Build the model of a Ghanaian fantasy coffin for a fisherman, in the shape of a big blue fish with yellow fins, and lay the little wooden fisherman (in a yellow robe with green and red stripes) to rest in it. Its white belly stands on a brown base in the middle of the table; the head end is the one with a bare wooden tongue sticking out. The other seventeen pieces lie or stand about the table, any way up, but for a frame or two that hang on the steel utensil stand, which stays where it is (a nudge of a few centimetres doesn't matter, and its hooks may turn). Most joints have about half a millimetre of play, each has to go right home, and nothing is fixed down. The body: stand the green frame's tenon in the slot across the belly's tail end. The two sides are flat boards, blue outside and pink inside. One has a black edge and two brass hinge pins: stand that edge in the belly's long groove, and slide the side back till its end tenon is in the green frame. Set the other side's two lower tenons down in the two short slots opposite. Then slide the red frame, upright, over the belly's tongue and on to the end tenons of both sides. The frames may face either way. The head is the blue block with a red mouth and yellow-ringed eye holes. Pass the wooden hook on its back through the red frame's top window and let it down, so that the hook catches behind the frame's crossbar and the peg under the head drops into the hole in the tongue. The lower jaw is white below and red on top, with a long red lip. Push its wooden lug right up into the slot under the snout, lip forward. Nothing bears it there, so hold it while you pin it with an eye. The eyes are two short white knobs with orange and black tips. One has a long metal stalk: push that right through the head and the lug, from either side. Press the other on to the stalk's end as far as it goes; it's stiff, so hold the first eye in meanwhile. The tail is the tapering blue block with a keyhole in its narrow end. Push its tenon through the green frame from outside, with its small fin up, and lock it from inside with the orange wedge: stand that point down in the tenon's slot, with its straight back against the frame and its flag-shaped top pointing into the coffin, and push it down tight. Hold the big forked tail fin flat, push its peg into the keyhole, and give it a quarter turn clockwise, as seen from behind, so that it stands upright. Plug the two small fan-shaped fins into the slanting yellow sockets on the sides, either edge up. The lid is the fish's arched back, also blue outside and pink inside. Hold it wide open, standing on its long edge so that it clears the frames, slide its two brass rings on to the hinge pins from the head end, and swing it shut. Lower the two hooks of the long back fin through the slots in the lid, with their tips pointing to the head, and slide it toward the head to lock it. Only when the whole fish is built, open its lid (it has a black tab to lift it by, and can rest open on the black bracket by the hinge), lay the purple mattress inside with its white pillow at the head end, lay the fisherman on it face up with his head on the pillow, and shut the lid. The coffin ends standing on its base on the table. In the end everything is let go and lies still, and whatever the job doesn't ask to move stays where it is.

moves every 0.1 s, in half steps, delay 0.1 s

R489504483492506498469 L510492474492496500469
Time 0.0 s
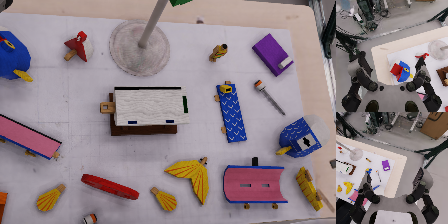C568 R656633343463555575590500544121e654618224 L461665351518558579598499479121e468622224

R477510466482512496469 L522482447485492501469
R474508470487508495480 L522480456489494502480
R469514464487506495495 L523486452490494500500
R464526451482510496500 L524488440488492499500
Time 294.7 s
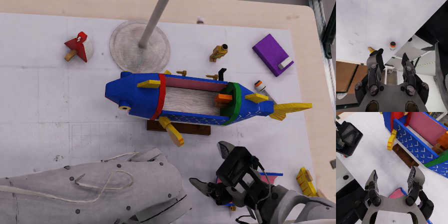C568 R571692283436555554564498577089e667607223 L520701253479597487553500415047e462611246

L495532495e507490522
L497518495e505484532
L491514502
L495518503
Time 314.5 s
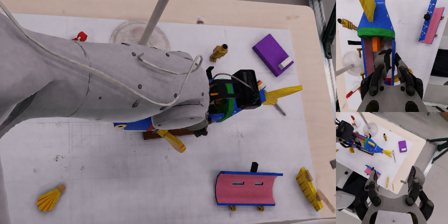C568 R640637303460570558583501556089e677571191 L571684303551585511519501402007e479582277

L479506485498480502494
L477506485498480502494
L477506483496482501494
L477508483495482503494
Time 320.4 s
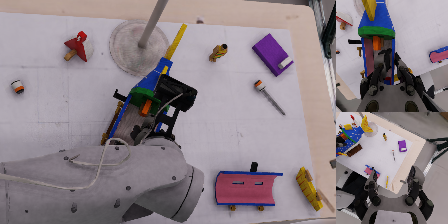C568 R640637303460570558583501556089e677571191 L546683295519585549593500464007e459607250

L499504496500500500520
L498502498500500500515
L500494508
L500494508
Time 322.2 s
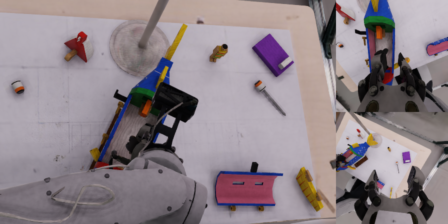C568 R621633325456573552581508557089e684566225 L544676287518586547593500464026e455610240

R442510520483494504500 L494478501500498498500e495512468
R429508523483490504500 L493476496499498496500e493514457
R458506515489494502500 L496484499
R456510507489496502500 L492486500499498496523
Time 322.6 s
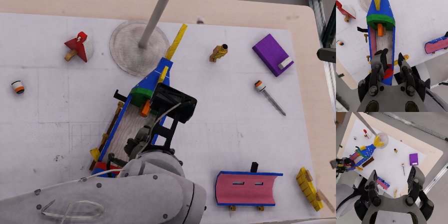C568 R610634329452577542579517559089e682560240 L543673286519587545594498465026e454612235

R440518503482496506500 L488482497497498495523e490506463
R426520502480492506500 L485478495495498493514e490508453
R456516503489494502500 L490486498499498494500
R456516494489494502500 L490486500499498496500
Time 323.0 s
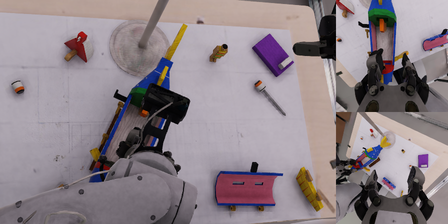C568 R600637330448579533577526559089e679557251 L541671283521588542594493466048e452612229

R443520489485496505500 L488482497497498495500
R429524486482492506500 L486480499495496493500e493504459
R455516492489494504500 L491486502e503512458
R458518487489496502500 L490488500499496496500
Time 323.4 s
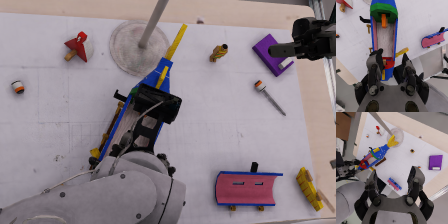C568 R588641328444580522573535559089e672555262 L538669281524589538594489468048e450612224

R445522480485496505500 L488484497497498493500
R434528473482494506500 L484482497495498493500
R458520485491496502500 L489486504e500504471
R460520479491496502500 L489486504501498496500e503506468
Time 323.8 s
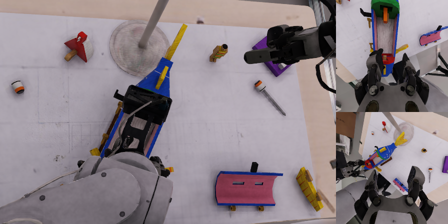C568 R578645324441580513570543557089e667556269 L535667279527590535594484470048e448612219

R449524470487496505500 L489486495497496493500
R439530462482494506500 L484484497495496493500
R462520477489494504500 L489488504
R464520476491494502500 L487488503499498496500
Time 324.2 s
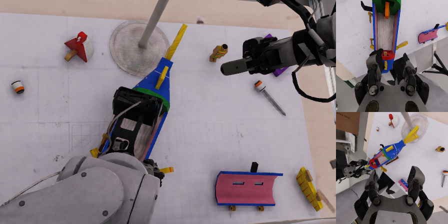C568 R568649318438578504567550555089e661558275 L533666276530590531594479473048e447611214

R456524466487496503500 L482484496495496493500e492494470
R460522467489496504500 L482486500497496493500e496496471
R471520473491498504500 L479486493494496490500
R471518473491498504500 L470482487490494490500
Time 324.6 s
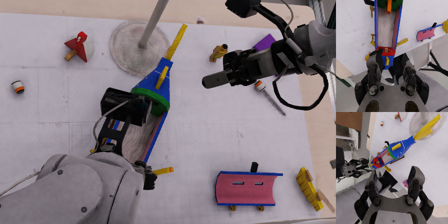C568 R562652313437577497565555553089e657560278 L531664274533590528593474475048e446610210

R470520469491496504500 L453478481485492484500
R470518471491496504500 L444476475482492482500
R482512482494498501500 L453486490488492489500
R480512479494498501500 L453492490486494491500
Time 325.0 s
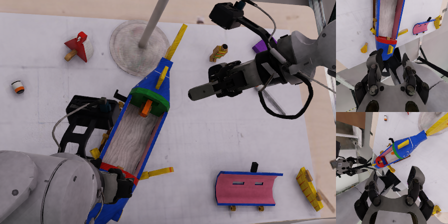C568 R556656307434575491562560550089e654563281 L522660267543589516590459484048e439602202

R475516474491498502500 L446494478474496486500
R473520465489498504500 L429506478467498491500
R473518465491498504500 L428514482467502493500
R478516469493498505500 L435530490475506501500
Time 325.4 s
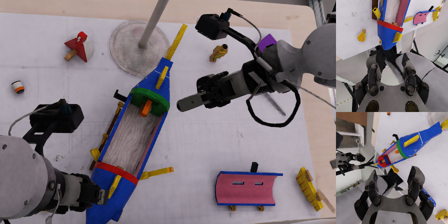C568 R552659303434574486561564548089e651565282 L514660261551586500586449494048e435596199

R482514471493496503500 L437544498482510508500
R485514476493498503500 L447544497484512509500
R483514474493498503500 L458554505494512517500e492496543
R484516472493498503500 L469564510503514523500e496500546
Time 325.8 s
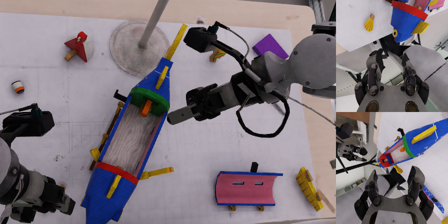C568 R548662297432571481558568545089e649569284 L501669257547586479587452496048e434596204

R485512474493498503500 L476554509504514521500
R486514472 L487556513509514524500
R483518467 L492564519514516530500
R488512471 L501542513509510516500e507510532
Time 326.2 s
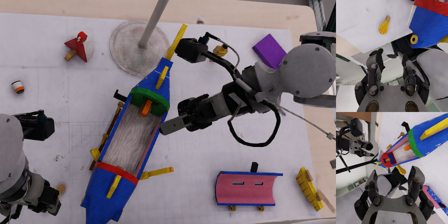C568 R545664292431569479557570543089e647571284 L495682258527594478594469486048e434598211

R490512469 L505536513513506515500e502502527
R490514473 L496542520520508521500
R490514469 L505536513517510516500
R494508480 L507530514515506514500
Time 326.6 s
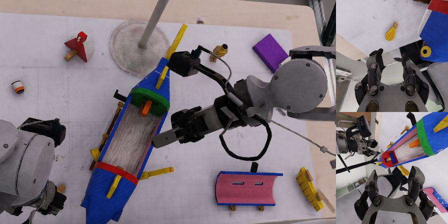C568 R542667287431569479557570543089e646573284 L495691259514598485596483478048e436600214

R498502491 L507526516514504509500
L508520512513504507500
L503516513513504507500
L506512510509504504500
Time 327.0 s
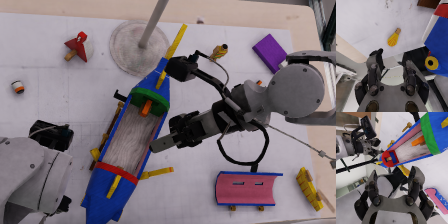C568 R542667286431569478557570543089e645573285 L496695260506600492596492475048e439603215

L506512510507502506500e504502511
L504512511509502506500e504504511
L505512515511504505500
L503510513509502504500
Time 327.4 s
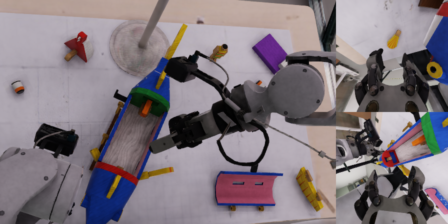C568 R542667285431569478557570543089e645573285 L497698260502600497596497473048e440604216

L504504509
L502500509
L502498511
L502498511
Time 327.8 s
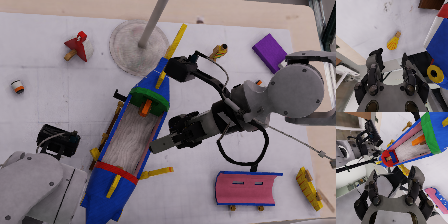C568 R542667285431569478557570543089e645573285 L497700261500600499596499472048e440605216

L502498511
L502498511
L502498511
L500498508
L501498506
L499500504
L499500504
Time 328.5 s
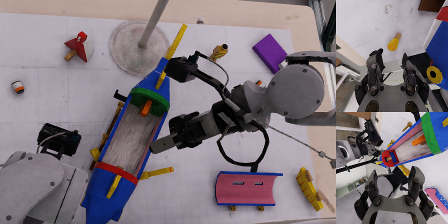C568 R542667285431569478557570543089e645573285 L497700261500600500596500472048e441605216

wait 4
L500512502
L500524502
L500532500
L501532496
L501530494
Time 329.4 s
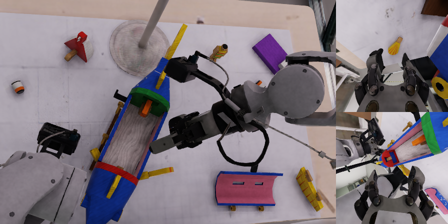C568 R542667285431569478557570543089e645573285 L497704263500600501596500472048e442606216

L501526494
L501520496
L501512496
L501512496
